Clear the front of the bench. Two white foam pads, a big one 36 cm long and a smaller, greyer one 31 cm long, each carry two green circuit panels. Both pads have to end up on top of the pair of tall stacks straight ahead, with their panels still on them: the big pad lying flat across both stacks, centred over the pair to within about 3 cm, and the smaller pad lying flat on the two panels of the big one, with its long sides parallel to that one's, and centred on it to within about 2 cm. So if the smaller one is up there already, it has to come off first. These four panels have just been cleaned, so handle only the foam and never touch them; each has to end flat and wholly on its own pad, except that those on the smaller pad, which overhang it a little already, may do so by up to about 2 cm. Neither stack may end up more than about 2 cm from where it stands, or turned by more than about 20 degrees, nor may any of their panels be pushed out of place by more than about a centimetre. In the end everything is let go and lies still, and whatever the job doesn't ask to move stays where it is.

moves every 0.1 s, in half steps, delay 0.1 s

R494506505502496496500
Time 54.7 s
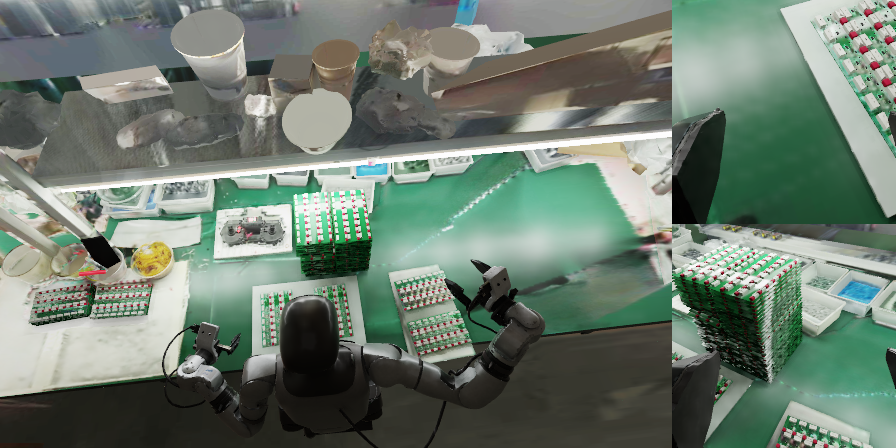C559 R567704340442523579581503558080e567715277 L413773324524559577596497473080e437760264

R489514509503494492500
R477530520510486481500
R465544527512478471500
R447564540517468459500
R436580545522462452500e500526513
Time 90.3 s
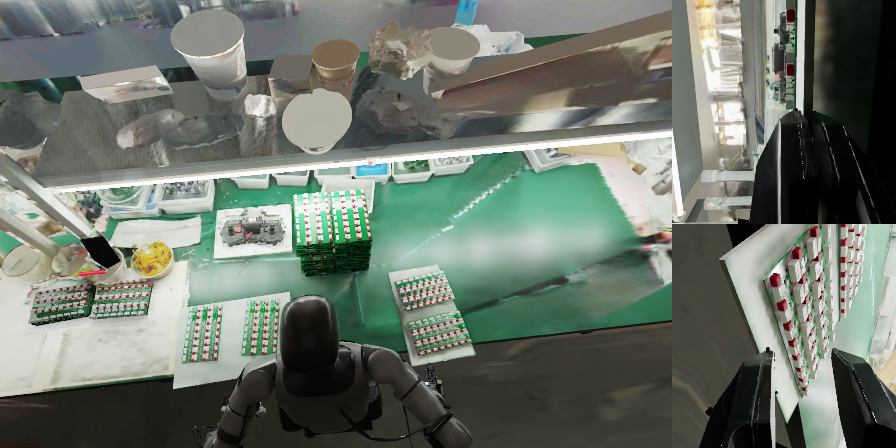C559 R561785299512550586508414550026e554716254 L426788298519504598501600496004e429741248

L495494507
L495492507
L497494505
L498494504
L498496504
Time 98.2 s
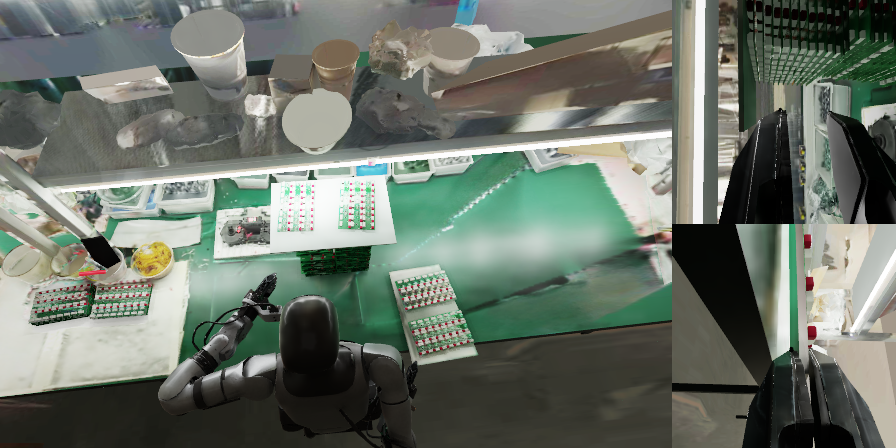C559 R553790304548504588502400504004e531743252 L449741354547507588500600492019e406724275

R498486510507498499497 L417470487515490505500
R498490507506498498497 L444478490511494506500
R498492507 L473482497507498505500
R498492507 L487488500
R498492507 L496490501
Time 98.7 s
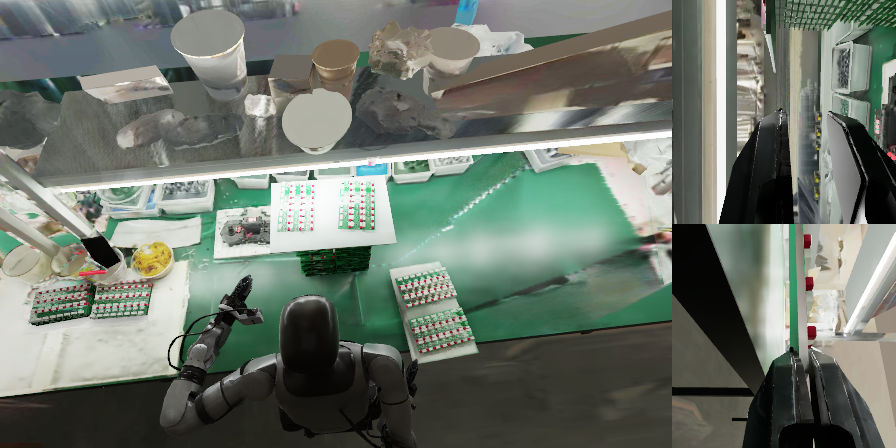C559 R553788305548502588502400502004e531742252 L434738352540502592500600498019e409725265

R498494504 L497492503
R498496504 L498492501
L498494501
L498494501
hold
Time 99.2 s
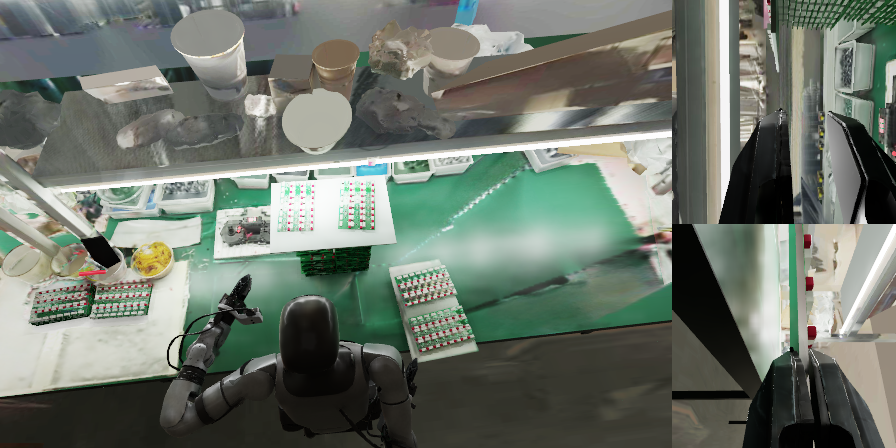C559 R553788306547500588501400500004e531743252 L434737352540501592500600499019e409725265

hold
hold
hold
R502494506
R506488510
R512474524498496501497
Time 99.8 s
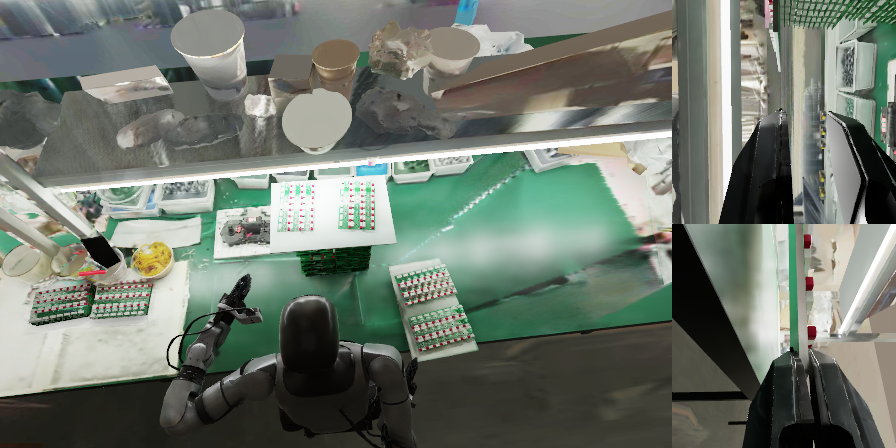C559 R553787307547499588501400499004e532742252 L434737352540501592499600499019e409725265

R520466533
R524444556499496498497
R530432572499496498497
R533414593
R536408609
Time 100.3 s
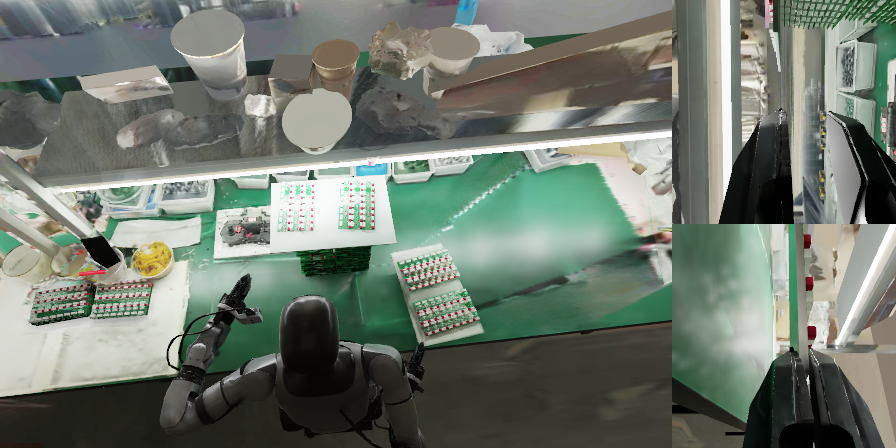C559 R558777317544501590501400500003e537738251 L434737352540501592499600499019e409725265

R537400616
R541396618
R543390611502500499497
R547386604
R548378596503500500497
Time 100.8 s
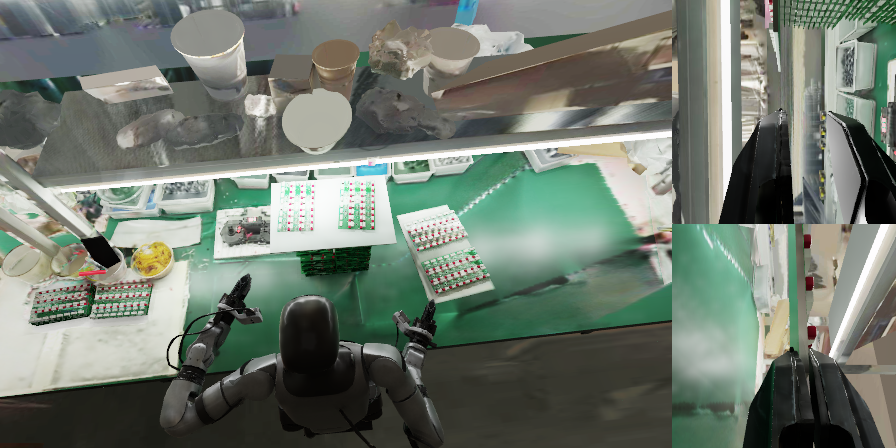C559 R565756343541502591502400501003e548739259 L434737352540501592499600499019e409725265

R549374587503498500497
R544370573503490500497
R538368562503484500497
R518386542504474502497
R505404527506466500497e515474508
